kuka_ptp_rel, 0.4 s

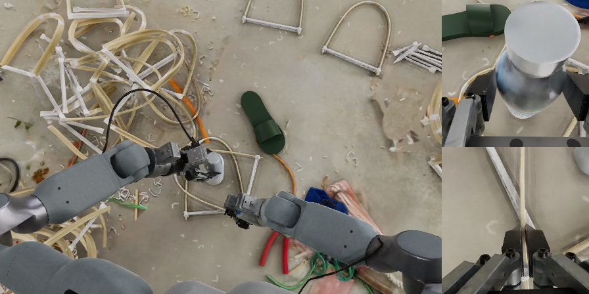R joints -13 79 -83 68 42 -23 -12, 307 129 28, -1 44 -90, 100 5 1, 4. L joints 55 -30 18 -89 -33 6 24, 400 213 152, 41 -58 -71, -82 -58 0, 57. Camera 92 79 1454, 26 10 -96, 36 -93 0

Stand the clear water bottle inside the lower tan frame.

R: PTP_REL {A1 -0.03, A2 0.10, A3 0.01, A4 -0.06, A5 0.01, A6 -0.06, A7 -0.02}
R: GRIP(22.5)
L: PTP_REL {A1 -0.04, A2 -0.01, A3 0.00, A4 0.05, A5 -0.04, A6 -0.03, A7 0.01}
L: GRIP(87.8)
